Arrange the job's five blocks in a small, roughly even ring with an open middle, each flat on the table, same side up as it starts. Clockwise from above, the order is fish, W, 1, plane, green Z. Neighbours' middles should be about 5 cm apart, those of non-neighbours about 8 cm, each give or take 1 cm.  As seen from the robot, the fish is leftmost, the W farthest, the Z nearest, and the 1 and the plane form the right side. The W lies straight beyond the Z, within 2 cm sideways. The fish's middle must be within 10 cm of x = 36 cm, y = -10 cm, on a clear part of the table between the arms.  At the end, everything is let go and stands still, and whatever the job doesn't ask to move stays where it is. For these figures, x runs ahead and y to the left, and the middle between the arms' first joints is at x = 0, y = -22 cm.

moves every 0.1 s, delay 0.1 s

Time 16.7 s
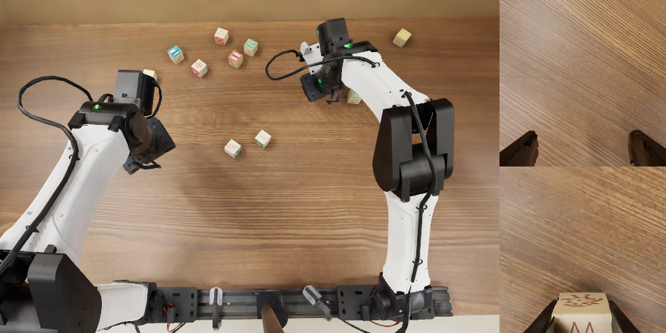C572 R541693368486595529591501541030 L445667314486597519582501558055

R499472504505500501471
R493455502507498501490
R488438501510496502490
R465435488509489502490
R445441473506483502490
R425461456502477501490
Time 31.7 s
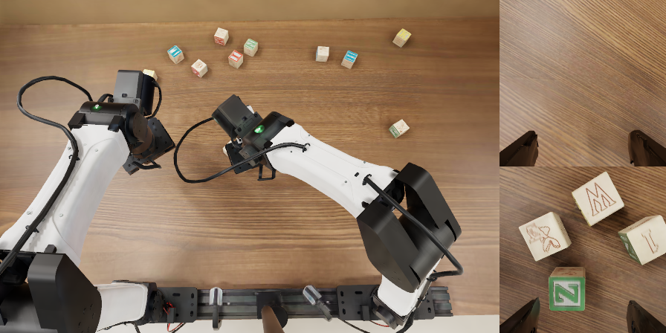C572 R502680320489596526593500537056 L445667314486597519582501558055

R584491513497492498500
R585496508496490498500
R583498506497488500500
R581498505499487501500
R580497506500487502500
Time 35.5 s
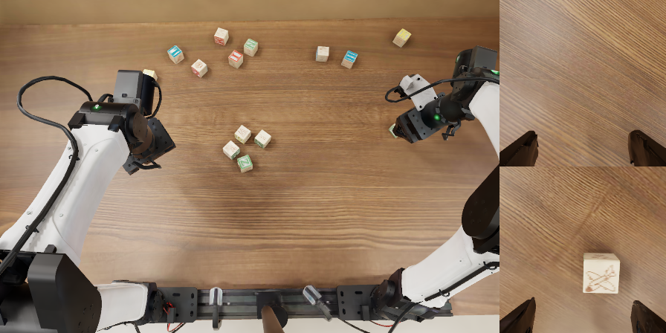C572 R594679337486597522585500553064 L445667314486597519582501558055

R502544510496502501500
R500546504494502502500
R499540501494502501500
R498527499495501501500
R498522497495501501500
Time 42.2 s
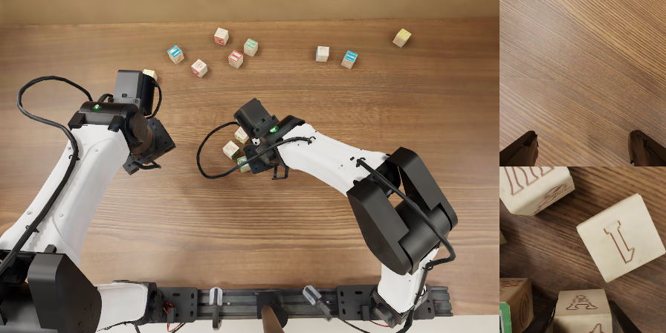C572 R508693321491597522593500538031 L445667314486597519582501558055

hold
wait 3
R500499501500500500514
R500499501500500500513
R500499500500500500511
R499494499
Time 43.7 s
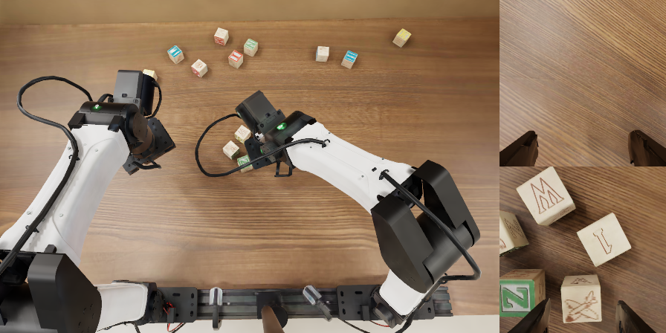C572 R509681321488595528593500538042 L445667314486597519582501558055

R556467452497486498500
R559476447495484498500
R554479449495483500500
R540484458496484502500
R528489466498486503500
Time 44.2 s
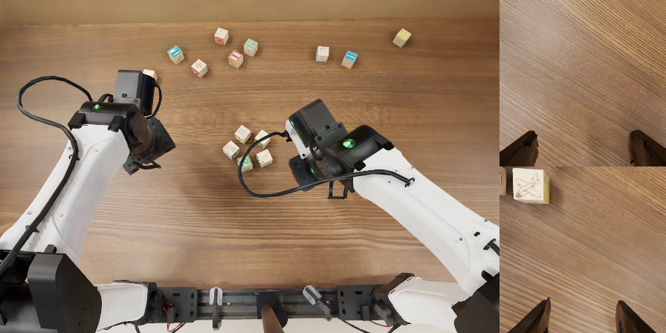C572 R533668305491597523588497548042 L445667314486597519582501558055

R512494477499489503500
R504498483498492503500
R500499488498494503500
R500500488498496503500
R501500489498497503500
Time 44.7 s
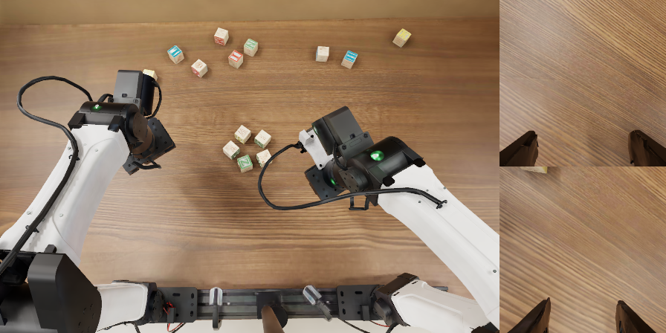C572 R538666301490597522583496555042 L445667314486597519582501558055

R501500489498497503500
R499498492499498503500
R499498495499499503500
R499499497
hold
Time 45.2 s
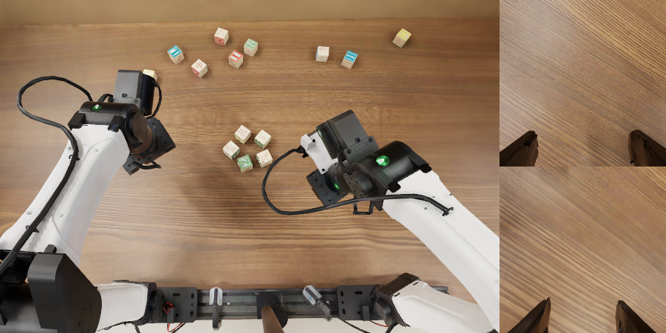C572 R538666298486597520582500557042 L445667314486597519582501558055

hold
hold
hold
hold
hold
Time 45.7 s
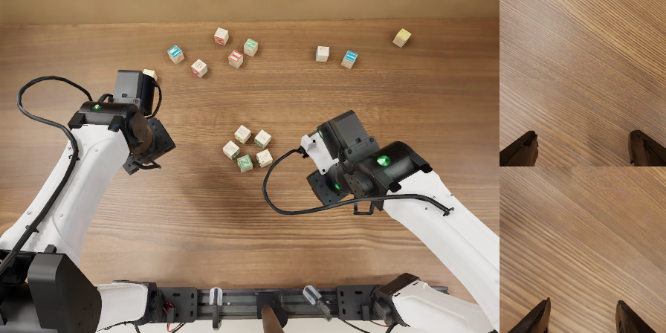C572 R538666298486597520582500557042 L445667314486597519582501558055

hold
hold
hold
hold
hold
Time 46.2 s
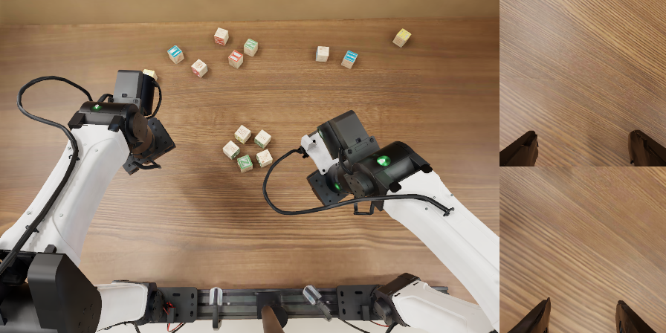C572 R538666298486597520582500557042 L445667314486597519582501558055

hold
hold
hold
hold
hold
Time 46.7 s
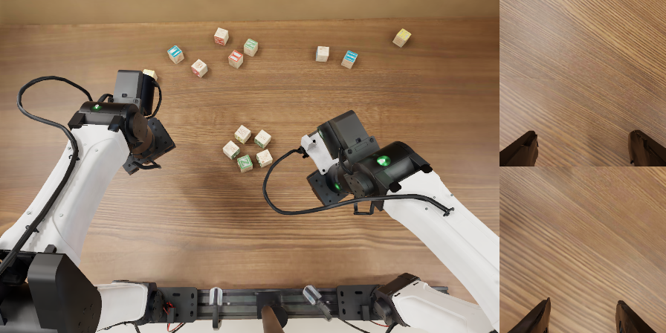C572 R538666298486597520582500557042 L445667314486597519582501558055

done
